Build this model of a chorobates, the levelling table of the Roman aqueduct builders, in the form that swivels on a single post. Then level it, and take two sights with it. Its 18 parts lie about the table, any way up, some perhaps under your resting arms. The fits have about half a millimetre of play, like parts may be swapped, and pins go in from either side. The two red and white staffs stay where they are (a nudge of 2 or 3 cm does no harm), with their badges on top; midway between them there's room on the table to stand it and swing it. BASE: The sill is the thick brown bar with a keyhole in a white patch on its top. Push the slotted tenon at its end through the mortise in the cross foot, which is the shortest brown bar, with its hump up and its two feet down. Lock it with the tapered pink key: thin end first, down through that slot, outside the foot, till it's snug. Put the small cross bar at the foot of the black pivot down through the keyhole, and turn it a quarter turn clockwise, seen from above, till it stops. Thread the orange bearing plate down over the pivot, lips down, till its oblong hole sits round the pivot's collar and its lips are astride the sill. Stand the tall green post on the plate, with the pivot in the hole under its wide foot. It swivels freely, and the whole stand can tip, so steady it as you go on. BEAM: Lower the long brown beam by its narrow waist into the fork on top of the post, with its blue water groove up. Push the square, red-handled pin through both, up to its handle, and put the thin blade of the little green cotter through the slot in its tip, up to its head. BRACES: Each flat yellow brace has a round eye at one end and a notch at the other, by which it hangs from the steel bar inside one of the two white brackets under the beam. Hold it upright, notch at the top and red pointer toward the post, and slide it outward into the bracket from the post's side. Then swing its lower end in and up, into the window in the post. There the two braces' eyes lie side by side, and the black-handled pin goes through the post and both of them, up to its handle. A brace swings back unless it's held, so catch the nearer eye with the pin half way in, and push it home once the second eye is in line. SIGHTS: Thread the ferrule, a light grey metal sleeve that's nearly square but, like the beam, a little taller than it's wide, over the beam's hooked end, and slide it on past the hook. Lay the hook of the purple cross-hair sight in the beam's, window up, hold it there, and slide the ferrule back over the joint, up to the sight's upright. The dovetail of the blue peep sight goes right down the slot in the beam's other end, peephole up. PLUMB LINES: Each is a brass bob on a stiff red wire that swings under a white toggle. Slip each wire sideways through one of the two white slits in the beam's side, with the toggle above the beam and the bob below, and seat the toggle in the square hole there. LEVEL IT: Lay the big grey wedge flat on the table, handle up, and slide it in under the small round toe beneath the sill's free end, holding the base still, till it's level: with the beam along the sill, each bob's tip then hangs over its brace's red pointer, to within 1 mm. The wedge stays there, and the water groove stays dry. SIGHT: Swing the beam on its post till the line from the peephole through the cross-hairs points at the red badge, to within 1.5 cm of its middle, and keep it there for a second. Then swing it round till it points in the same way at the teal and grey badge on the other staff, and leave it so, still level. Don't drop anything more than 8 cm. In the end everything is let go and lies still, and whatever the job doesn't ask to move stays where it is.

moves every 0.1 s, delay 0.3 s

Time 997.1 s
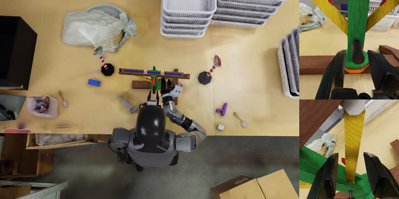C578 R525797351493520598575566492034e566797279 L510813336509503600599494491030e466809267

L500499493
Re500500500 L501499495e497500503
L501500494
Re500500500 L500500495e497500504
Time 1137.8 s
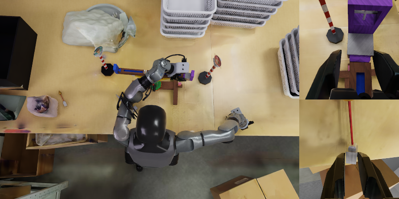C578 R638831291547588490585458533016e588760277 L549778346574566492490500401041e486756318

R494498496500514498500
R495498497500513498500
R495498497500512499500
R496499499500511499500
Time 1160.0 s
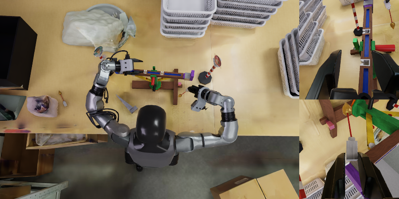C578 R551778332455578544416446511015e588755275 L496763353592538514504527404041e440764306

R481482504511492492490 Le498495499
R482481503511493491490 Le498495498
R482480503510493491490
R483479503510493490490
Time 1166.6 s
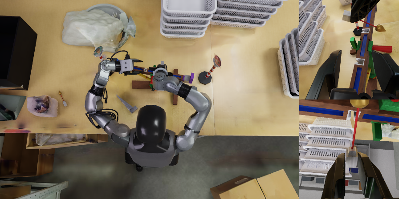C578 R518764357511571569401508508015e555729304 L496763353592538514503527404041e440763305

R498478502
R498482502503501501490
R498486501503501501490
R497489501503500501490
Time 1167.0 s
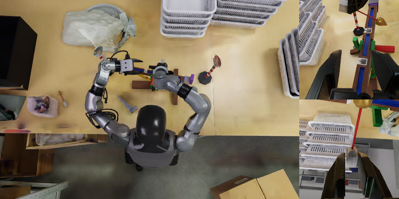C578 R518760357511572569401508508015e553726302 L496763353592538514503527404041e440763305

R497490501503500501490
R497489501504500501490
R497489501504500501490
R496489501504500501490
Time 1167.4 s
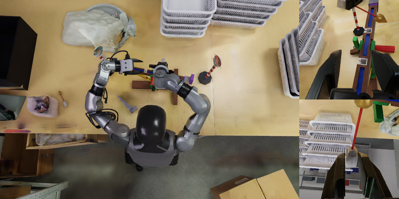C578 R518758357512572568401508509015e553725302 L496763353592538514503527404041e440763305

R497489501504500501490
R497489501504500501490
R497489501504500501490
R497489501504500501490
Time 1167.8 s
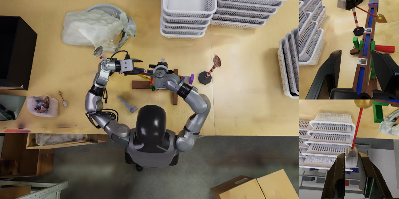C578 R518758357512572568401508508015e553725302 L496763353592538514503527404041e440763305

R497489501503500501490
R497489501503500501490
R498489499503501502490
R498490496503502503490
R499491491501503504490
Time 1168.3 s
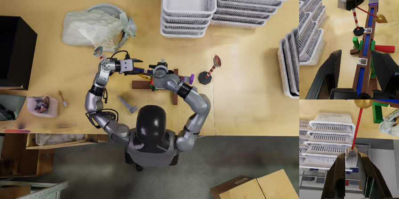C578 R518758357512572568401508508015e553725302 L496763353592538514503527404041e440763305

R500492488501504505490
R500493484499506506490e504488487
R500494480499507507490e504487485
R504500477496509507490
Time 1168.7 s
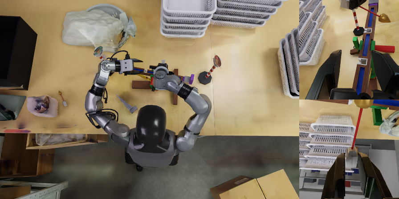C578 R519759355512573567401506511015e554725301 L496763353592538514503527404041e440763305

R506504476494510508490
R506505475494510508490
R505506475494510509490e508491485
R505509475494510509490e507491485
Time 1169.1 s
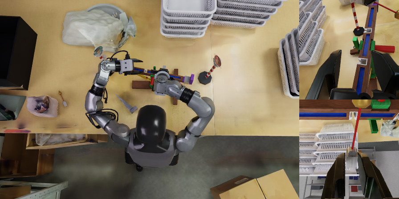C578 R520760348512578562402500519015e556722297 L496763353592538514503527404041e440763305

R506512477493511508490
R508518480492512508490
R507517482493512508490
R508520484493513507490
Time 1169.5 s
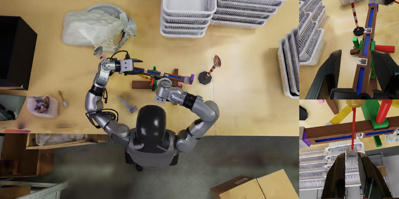C578 R522764338511585552405494530015e560720293 L496763353592538514503527404041e440763305

R508523485493513506490
R509526487493513505490
R509527489494513504490
R509529490494514504490e498502504
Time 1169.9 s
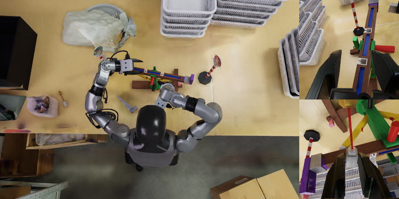C578 R525772331510591540411490544015e563721292 L496763353592538514503527404041e440763305

R509530491495514503490
R510533492495515502490
R511534493495515501490
R512533493496515501490
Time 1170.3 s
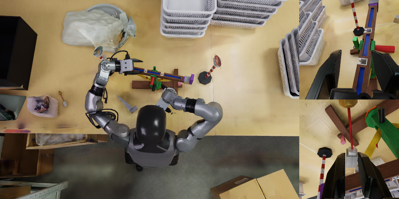C578 R528783326510595528419491559015e564723294 L496763353592538514503527404041e440763305

R512532494497515500490
R513533494498515500490
R514532495499516499490
R516531494500516498490
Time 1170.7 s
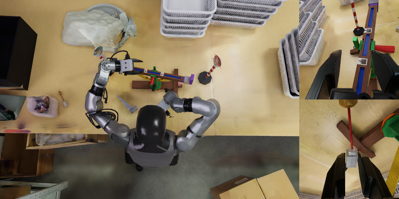C578 R532796321512598517431496573015e562727298 L496763353592538514503527404041e440763305

R517530494501515498490
R519528494502515497490
R520526494503515497490
R521522494504514496490
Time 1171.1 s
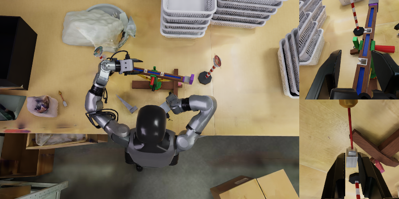C578 R537810317515599508447501585015e562735304 L496763353592538514503527404041e440763305

R522518494504513496490
R520514495505510496490
R518512496505509497490
R514511500505506497490e501508501
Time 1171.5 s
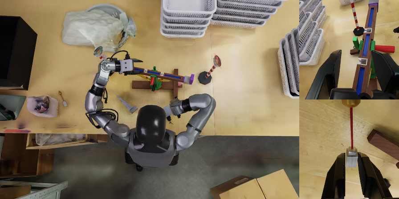C578 R544820312519598504464503593015e564744307 L496763353592538514503527404041e440763305

R511512502504504498490e498506502
R509511501503502498490
R507509501502502498490
R504506501
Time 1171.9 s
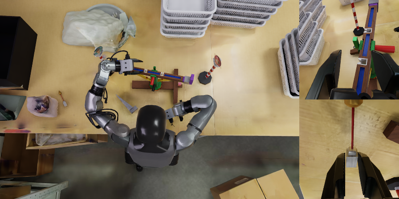C578 R550826310522597505475501597015e566751307 L496763353592538514503527404041e440763305

R504504503
R503501503
R502499504
R500498504
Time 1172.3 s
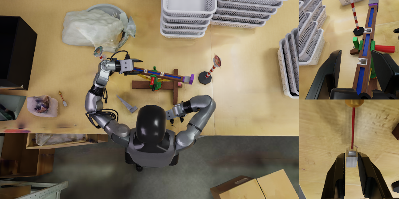C578 R552830309523597504479501598015e566753308 L496763353592538514503527404041e440763305

R500498504
R500498504
R500498505
R500498505
R501498504
R501498503
R500498503
R500498504
R500498503
R500498503
R500500504
R500502504
R501503504
R501504504
R500504504
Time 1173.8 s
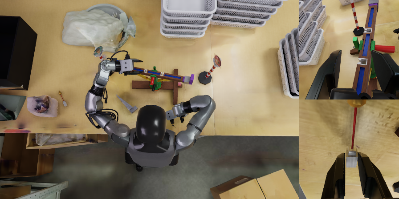C578 R553831308524597504479501598015e566754308 L496763353592538514503527404041e440763305

R500504503
R500502504
R500502504502499499490
R500502503
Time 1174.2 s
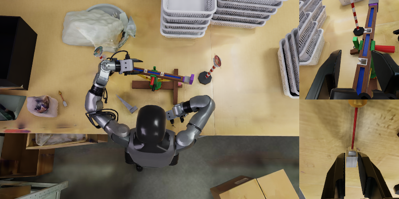C578 R553833309524597504479501598015e566755308 L496763353592538514503527404041e440763305

R501503503
R500502504
R499503504
R500503504
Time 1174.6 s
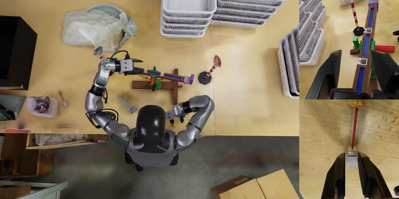C578 R553834309525597505479501598015e565757308 L496763353592538514503527404041e440763305

R500503504
R500502504
R500501503
R500500503
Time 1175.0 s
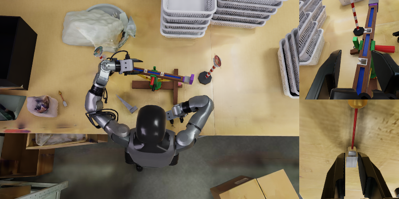C578 R553835309525597505479501598015e565758308 L496763353592538514503527404041e440763305

R500499502
R500499502
R500499502
R500499502
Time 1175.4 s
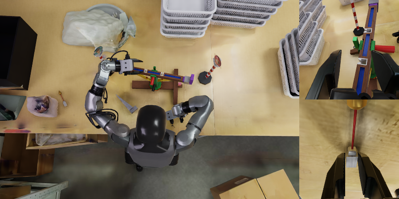C578 R553836309525597505479501598015e565758308 L496763353592538514503527404041e440763305

R500499502
R500499502
hold
hold
hold
R500499502
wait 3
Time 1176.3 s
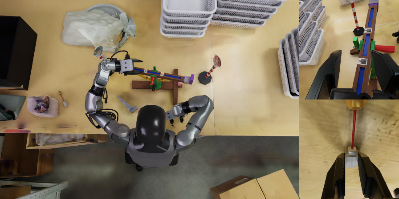C578 R553836309525597506478500598015e565758308 L496763353592538514503527404041e440763305

hold
R500500500501500500526
R500500500501500500526
R500500499500500500520
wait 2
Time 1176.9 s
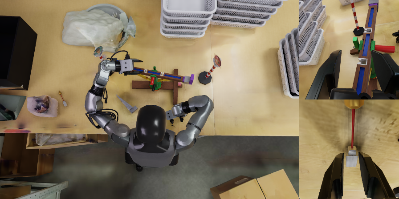C578 R553836310525597507478499598027e565758308 L496763353592538514503527404041e440763305

hold
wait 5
R499493500500500500511
R498485500500500500511
R500486500499500505506
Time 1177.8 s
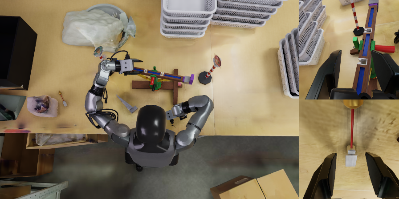C578 R553836310525597507477499597039e565758308 L496763353592538514503527404041e440763305

R503492499498501510500
R502498499496500516500
R501500499495498519500
R501500500495497521500
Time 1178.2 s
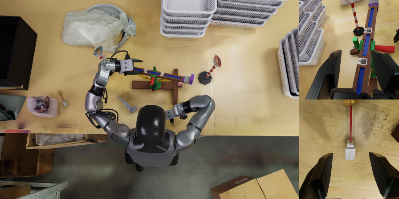C578 R552832310522597506479499598049e567754307 L496763353592538514503527404041e440763305

R501500500495497521500
R503499500496497520500
R501499500496497520500
R503499500496497520500
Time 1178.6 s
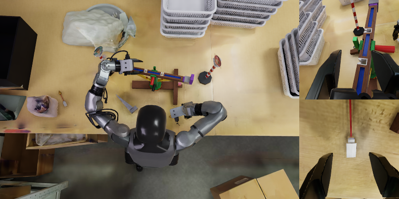C578 R554831310500600501481499598049e577748298 L496763353592538514503527404041e440763305

R503499501496498520500
R504498502496498520500
R504497503496499520500
R504495505497500521500
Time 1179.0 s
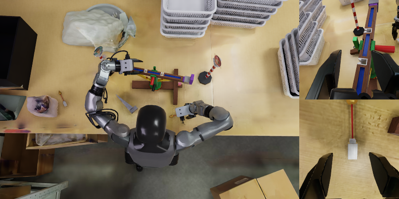C578 R554830309475597495479500598049e582747290 L496763353592538514503527404041e440763305

R503494506498501521500
R503494507499500519500
R503494508500501517500
R504494508500501513500
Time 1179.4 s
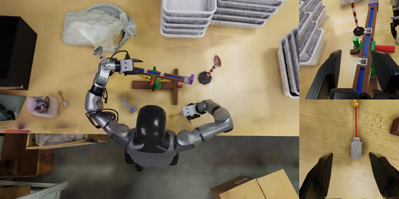C578 R555831308453587488478502597049e584752288 L496763353592538514503527404041e440763305

R504495508501501510500
R504495507501501507500
R504497506501502506500
R504497505501502504500
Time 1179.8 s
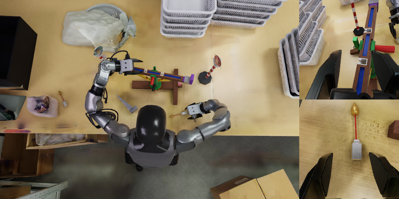C578 R556830308437576484477502597049e583759290 L496763353592538514503527404041e440763305

R503498505501502502500
R503498505
R502499503
R503500502
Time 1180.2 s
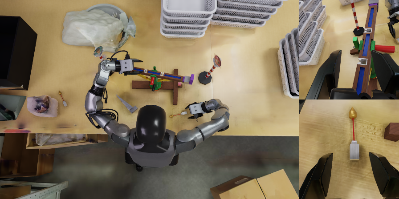C578 R556829309431571484477500597049e583763290 L496763353592538514503527404041e440763305

R503500502
R503500502
R503500502
R503500502
R503500502
R503500502
R503500502
R503500502
R503500502
R503500502
R501507503501501500489
R499514505501502500489
R498515505501502499493
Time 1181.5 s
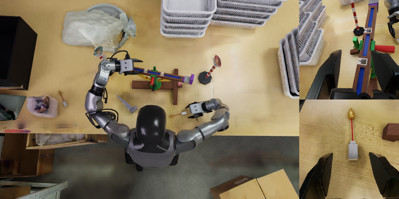C578 R556829309431571484478500597049e582764291 L496763353592538514503527404041e440763305

R499512506502503499500
R500510503
R501510501
R502505501
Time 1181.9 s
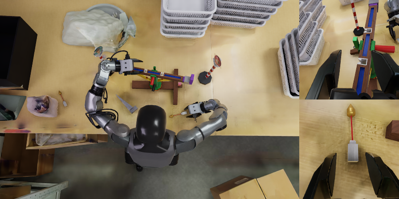C578 R554833310430570484478500598039e581767291 L496763353592538514503527404041e440763305

R503502501
R503501501
R503501501
R503500501
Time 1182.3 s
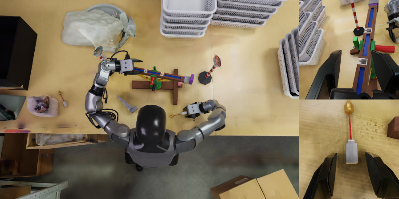C578 R553836310430570485479500598039e580770292 L496763353592538514503527404041e440763305

R502500501
R502500501
R502500501
R502500501
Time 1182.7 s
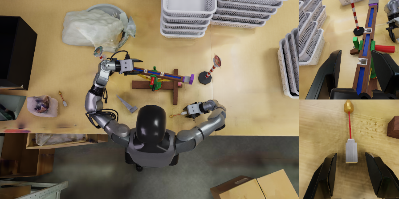C578 R554836310430570486479500598039e580770292 L496763353592538514503527404041e440763305

R502500501
R502500500
R502500500
R503500500
R504500501
R504500501
R503500501
R503500501
R503500501500500499461
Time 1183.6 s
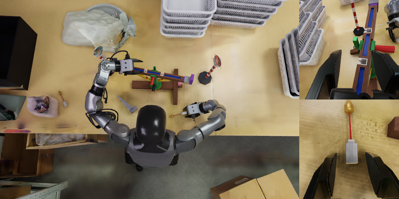C578 R553836310430570486479500598039e580770292 L496763353592538514503527404041e440763305

R503500501500500499461
R503500502501501499476
R502500502501501499486
R502500501500501499486
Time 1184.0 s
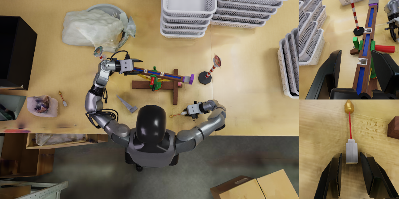C578 R554836310431570485479500598020e580770292 L496763353592538514503527404041e440763305

R503500501500500499486
R504500501
R504500502
R503500502
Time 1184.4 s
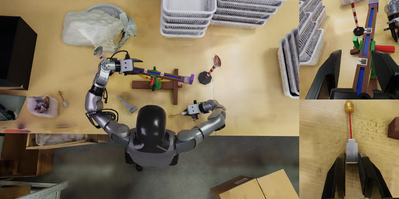C578 R553836310430570485479500598015e580770292 L496763353592538514503527404041e440763305

R502500501
R502500501
hold
R502500501
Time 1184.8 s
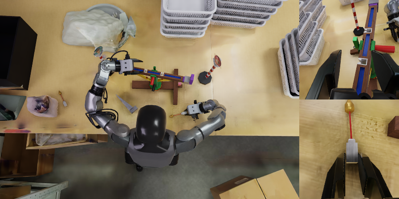C578 R554836310431571485479500598015e580770292 L496763353592538514503527404041e440763305

R502500501
R502500500
R503500501
R503500501
R504500501
R503500501
R503500501
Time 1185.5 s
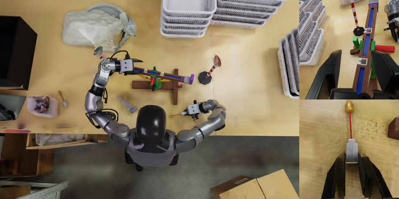C578 R553836310431570485479500598015e580770292 L496763353592538514503527404041e440763305

R502495501
R502491501
R501484500
R501480498500499499490
R495477498502496499490
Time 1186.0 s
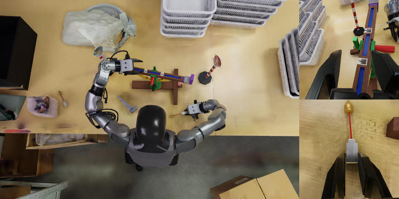C578 R554835311430570486479499598015e581768292 L496763353592538514503527404041e440763305

R491478497503494499490
R487478498505491498490
R485479498506489497490
R484480499507488497490
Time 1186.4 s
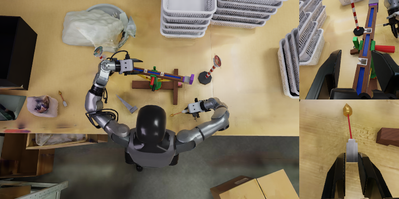C578 R553827311431571486476496597015e582761291 L496763353592538514503527404041e440763305

R485482499507488497490
R486483500508488497490
R487483503509487497490
R488484503510487496490
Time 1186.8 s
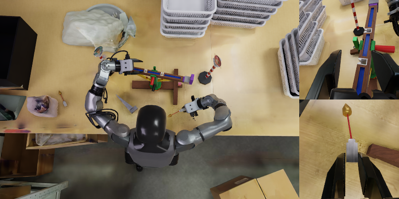C578 R548819312436575484464489593015e583752289 L496763353592538514503527404041e440763305

R490484504510488496490
R491484504510488496490
R491484505510488496490
R492484506511488496490
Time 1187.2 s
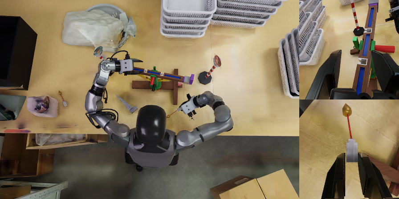C578 R544813313441579483450481585015e583748288 L496763353592538514503527404041e440763305

R493484506511488496490
R494484506511488496490
R495484506511488496490
R495484507511489496490
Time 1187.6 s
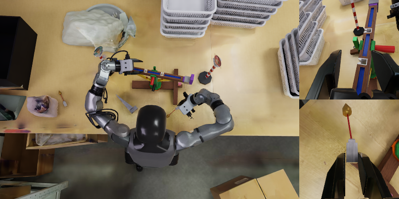C578 R542808314448584485438474574015e582744287 L496763353592538514503527404041e440763305

R495484507511489496490
R495484507511488496490
R495483507512488496490
R495483507512488496490
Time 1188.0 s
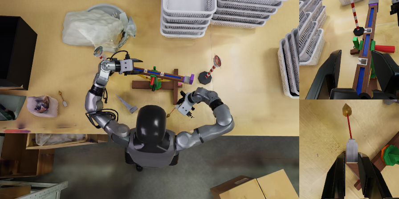C578 R540803315454588488427470561015e582742286 L496763353592538514503527404041e440763305

R495482508512489496490
R496482508512489496490
R495481508512489496490
R495481508512489496490
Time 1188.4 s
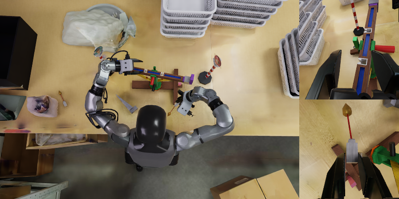C578 R539798317459591494418467546015e582740286 L496763353592538514503527404041e440763305

R495481508512489496490
R495480508513489496490
R495479508513489496490
R495478508513489496490
